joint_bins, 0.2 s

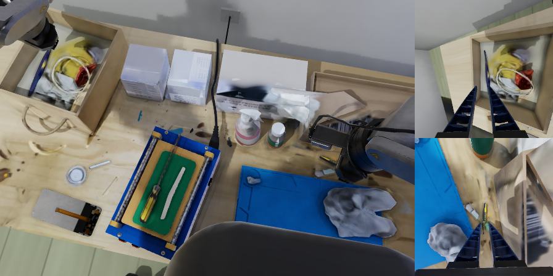R joints -79 -66 99 -96 101 -50 68, 390 -259 47, 10 1 -99, 97 -23 10, 16. L joints -87 69 -97 -64 -97 -60 -102, 509 485 178, 25 37 -89, -12 -91 -41, 25. Camera 131 23 848, 31 5 -95, 17 -99 0

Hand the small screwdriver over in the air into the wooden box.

133 136 129 137 134 131 147 44 128 128 128 128 128 128 128 66
